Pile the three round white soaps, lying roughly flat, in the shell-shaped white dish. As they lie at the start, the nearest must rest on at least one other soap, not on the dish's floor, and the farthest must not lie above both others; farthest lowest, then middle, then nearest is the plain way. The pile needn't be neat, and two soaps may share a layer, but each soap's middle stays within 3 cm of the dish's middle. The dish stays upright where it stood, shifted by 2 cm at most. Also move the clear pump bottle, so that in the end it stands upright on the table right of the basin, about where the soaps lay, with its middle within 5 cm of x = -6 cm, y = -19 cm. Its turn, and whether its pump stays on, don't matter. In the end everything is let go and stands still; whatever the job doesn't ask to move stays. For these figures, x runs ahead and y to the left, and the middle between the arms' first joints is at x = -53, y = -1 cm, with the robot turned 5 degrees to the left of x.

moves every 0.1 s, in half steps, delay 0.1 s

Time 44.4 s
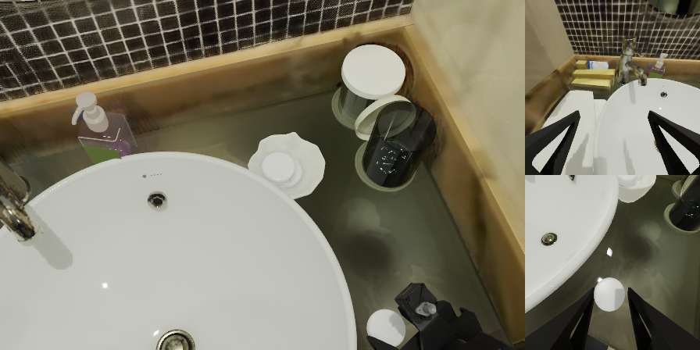C562 R541654279457574553577499564046e613624195 L432617260465535587593500537099e465630148

R491506494498500502493
R493490494500500502493
R495476495500500502493
R498446498503500505490
R502424502507500507490
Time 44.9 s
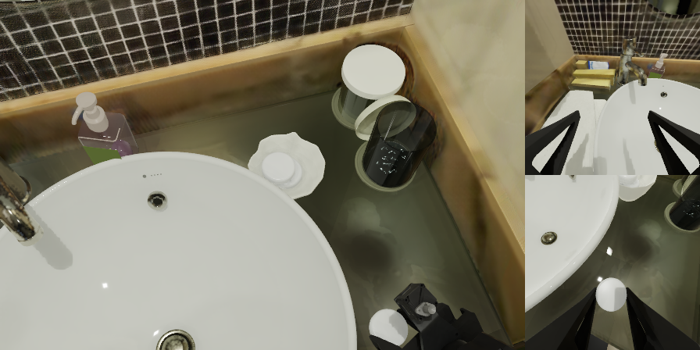C562 R541654278458575551577499564043e613624196 L432617260465535587593500537099e465630148

R489400526510498510490
R484396550511500508490
R467418571509500506490
R456442577507500506490
R454474566
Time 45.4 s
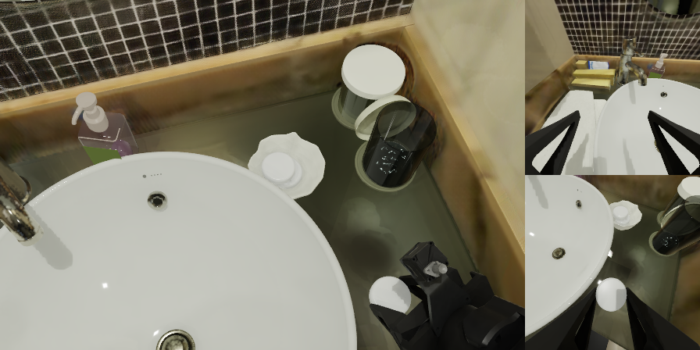C562 R537635288456571555576497564043e610624206 L432617260465535587593500537099e465630148

R450496557495500503490
R440500553493498503490
R437494557493498503490
R432492555495498505490
R424494552494498507490
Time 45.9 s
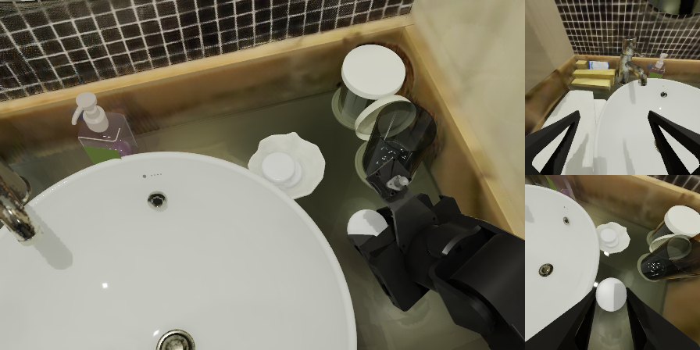C562 R533634303460574555577495564043e603623222 L432617260465535587593500537099e465630148

R418498542493498507490
R412496541492498509490
R412494543493496507490
R414496544493496507490
R415496538493496507490
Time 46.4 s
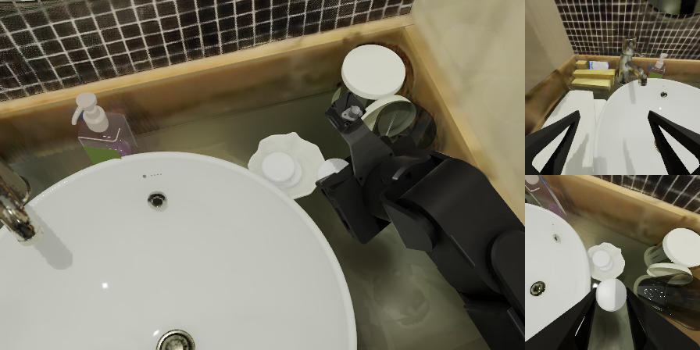C562 R524633319462576553578495563043e594620237 L432617260465535587593500537099e465630148

R425500519493496507490
R429510508494494507490
R432516502496494507490
R433518499494496507490
R433506490494494507490
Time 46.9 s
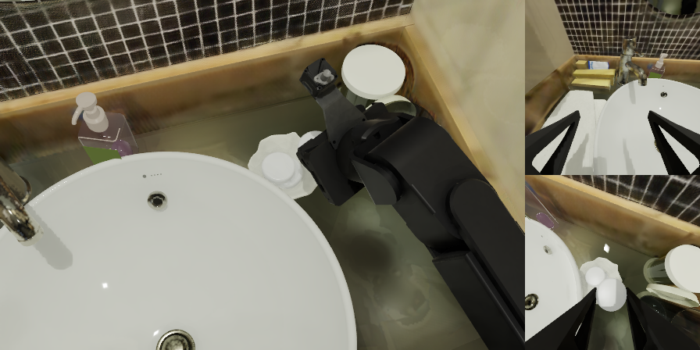C562 R520635328463577552578496562043e588616245 L432617260465535587593500537099e465630148

R436506483496494507490
R442506482498494508490
R443512478496494507490
R444512476496494507490
R442508476496494509490
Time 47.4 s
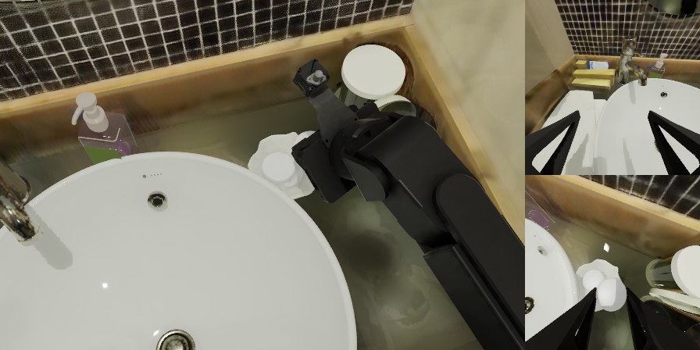C562 R519638330464577552578495562043e587616246 L432617260465535587593500537099e465630148

R442508476496494509490
R442510476496494509490
R442508474496494507490
R442502474496494507490
R440498475498494510490
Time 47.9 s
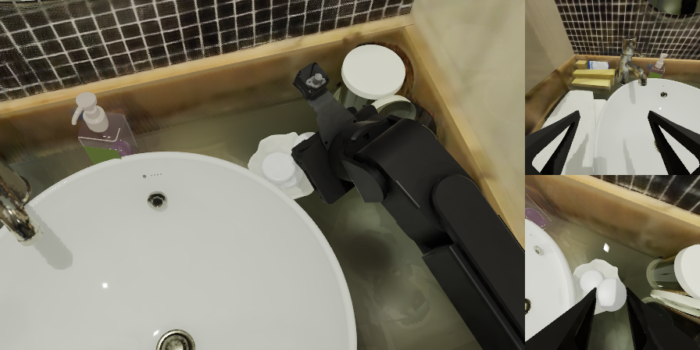C562 R519640330464577552578495562043e586616246 L432617260465535587593500537099e465630148

R440496475498494510490
R442496476496494509490
R442496476496494509490
R455498481496496507490
R482500490
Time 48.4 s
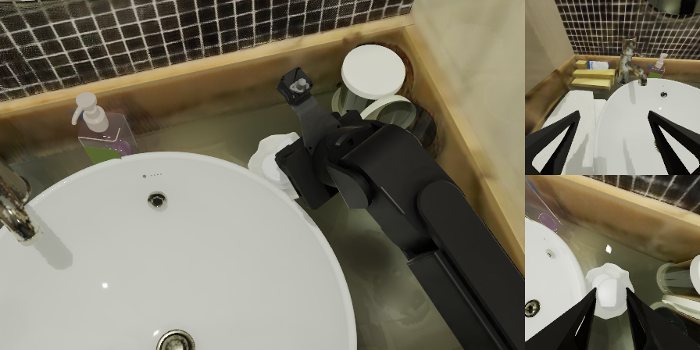C562 R512639327459576550577499564043e583617245 L432617260465535587593500537099e465630148

R496500499
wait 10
R498508500
R498516500
R498520498
R500518498
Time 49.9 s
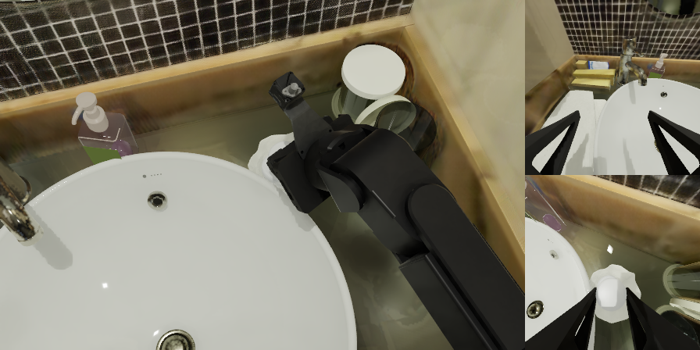C562 R511641328459576550577500564043e582617245 L432617260465535587593500537099e465630148

R500516498
R501516496
R501514494
R499510494
R499508496500498498514
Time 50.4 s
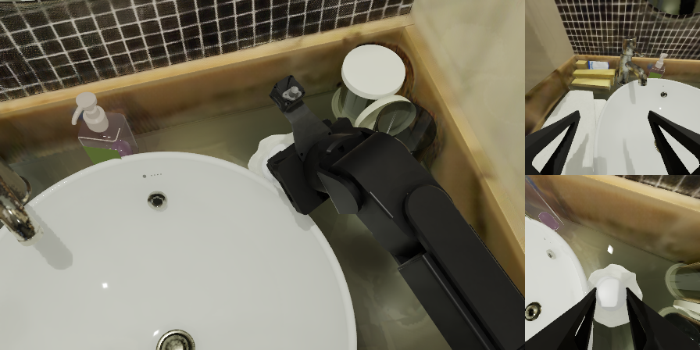C562 R511643328459576550577500563043e582617245 L432617260465535587593500537099e465630148

R499504496500498498512
R501484496501498496515
R500464498500498498507
R491446502506498501505
R483434503509500506500
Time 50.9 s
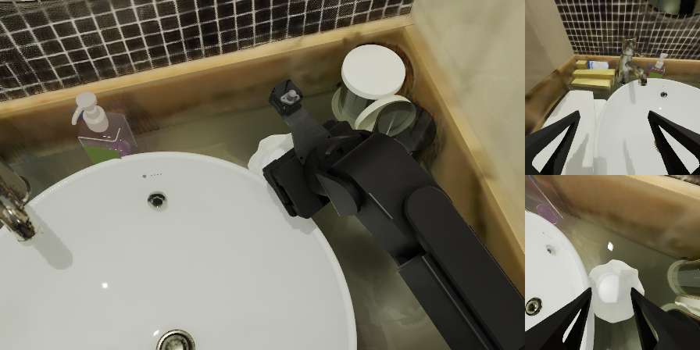C562 R512642326460578548577500564059e581617244 L432617260465535587593500537099e465630148

R453450499514498511500
R427464497519496516500
R415478489518494514500
R419490487516496511506
R424494491514496511506
